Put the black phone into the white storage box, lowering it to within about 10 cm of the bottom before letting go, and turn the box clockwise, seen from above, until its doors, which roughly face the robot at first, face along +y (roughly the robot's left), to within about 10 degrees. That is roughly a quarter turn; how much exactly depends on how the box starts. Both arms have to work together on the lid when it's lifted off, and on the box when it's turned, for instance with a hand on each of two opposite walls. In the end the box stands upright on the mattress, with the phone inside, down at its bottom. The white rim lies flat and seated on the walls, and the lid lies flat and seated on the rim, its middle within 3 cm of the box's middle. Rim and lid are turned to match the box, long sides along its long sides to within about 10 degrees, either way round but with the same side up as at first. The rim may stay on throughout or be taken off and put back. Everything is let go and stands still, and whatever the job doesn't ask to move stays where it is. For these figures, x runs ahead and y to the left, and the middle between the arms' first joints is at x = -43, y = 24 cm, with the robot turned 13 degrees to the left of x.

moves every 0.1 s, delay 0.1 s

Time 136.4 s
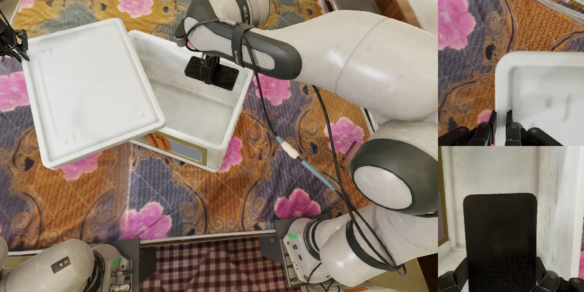C568 R503650375500600501534499594083e577570280 L344656388499600500590500543016e383583275

R472521508
R476525507
R483531506
R487533505
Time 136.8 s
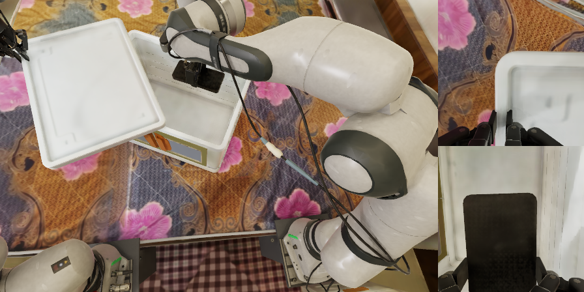C568 R493659377500600500534500594083e570576287 L344656388499600500590500543016e383583275

R493535503
R496535502
R498536501
R498536501
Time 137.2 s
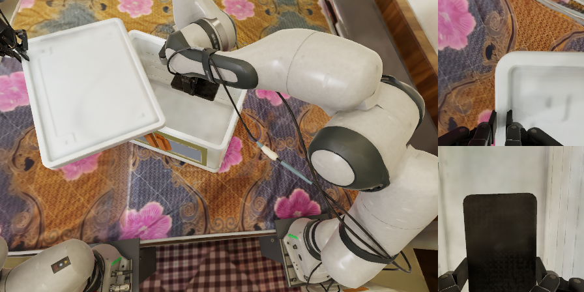C568 R490673378501600500534500594083e568579290 L344656388499600500590500543016e383583275

R499537501
R499537501
R499537501
R499536501
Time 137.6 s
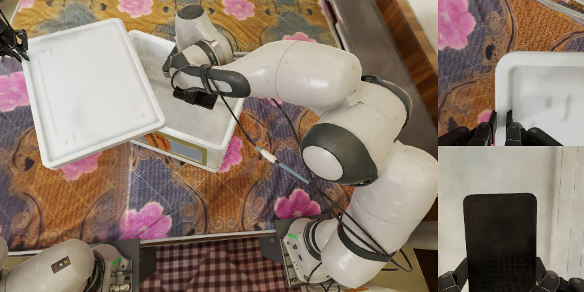C568 R490688378500600500534500594083e566583293 L344656388499600500590500543016e383583275

R499536501
R499536502
R499536502
R499536501
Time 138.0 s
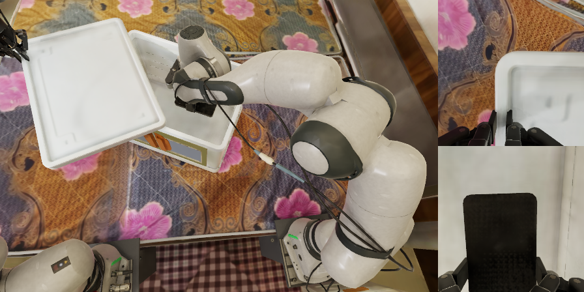C568 R490702378500600500534500594083e563587296 L344656388499600500590500543016e383583275

R499536501
R499536501
R499534501
R498529501
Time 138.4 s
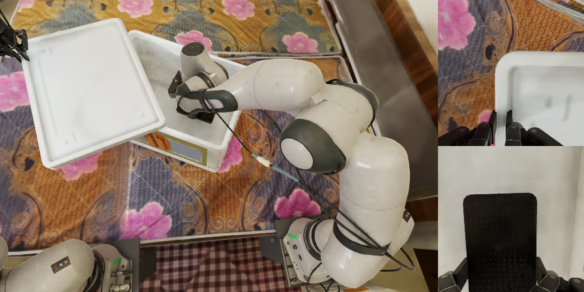C568 R491717378500600500534500594083e561593299 L344656388499600500590500543016e383583275

R498522501
R498511502
R499510501
R499510501
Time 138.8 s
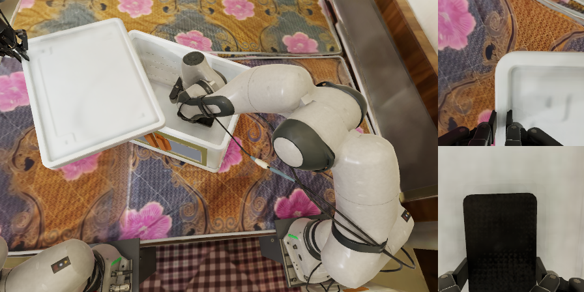C568 R490724378500600500534500594083e559597302 L344656388499600500590500543016e383583275

R499514500
R499512502
R499509502
R499508501
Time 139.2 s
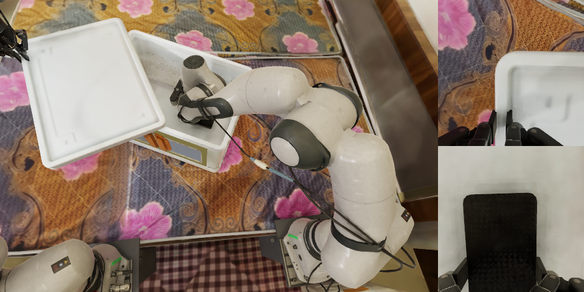C568 R490728378500600500534500594083e558599303 L344656388499600500590500543016e383583275

R499509500
R499509501
R499506501
R499503501
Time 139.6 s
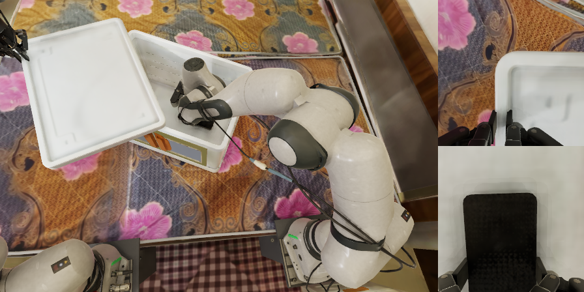C568 R490731378500600500534500594083e558600303 L344656388499600500590500543016e383583275

R499502501
hold
hold
hold
hold
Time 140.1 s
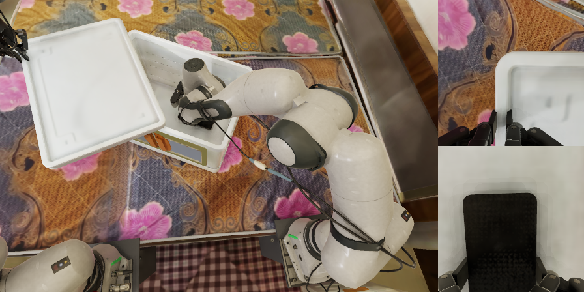C568 R490731378500600500534500594083e558601303 L344656388500600500590500543016e383583275

R499500500500501500514
R500500500500501500507
R500500500500500500507
hold
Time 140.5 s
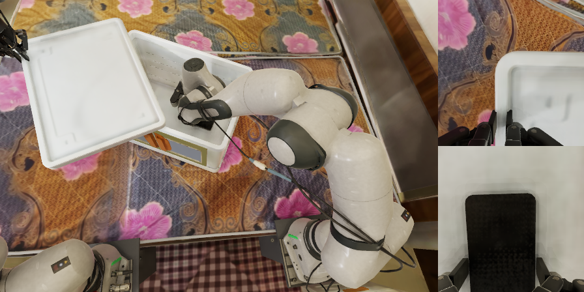C568 R490731378500600500534500594088e558601303 L344656388500600500590500543016e383583275

R500500499
hold
R500482499
R500464499
R501444498499500500460
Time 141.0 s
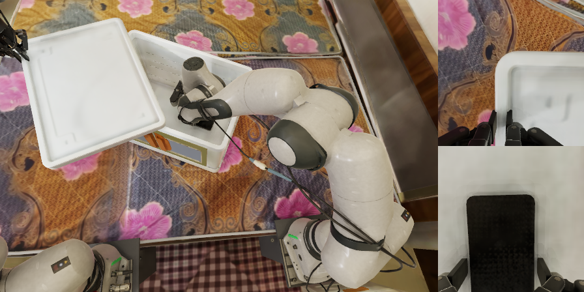C568 R490728379500600501534499594089e558599302 L344656388500600500590500543016e383583275

R502440497499500500460
R502443498499500500460
R501444498500500500464
R499443498500500500474
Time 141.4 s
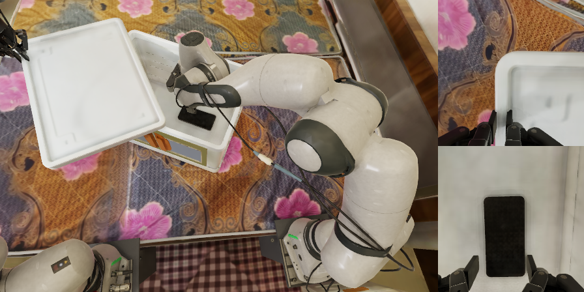C568 R490703379500600501534499594061e563588297 L344656388500600500590500543016e383583275

R500442499499500500485
R500443499499500500495
R500443499
R500442498
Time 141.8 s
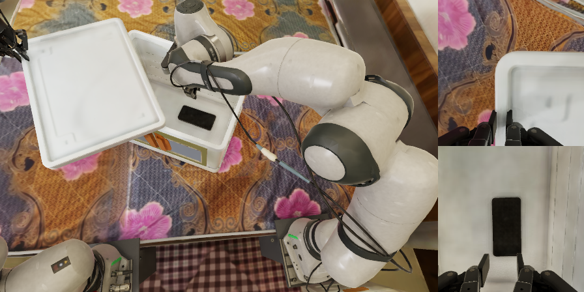C568 R490679379500600501534499594040e567581292 L344656388499600500590500543016e383583275

R500441498
R497443497499502500500
R494444493499504500500
R485455485499510500500
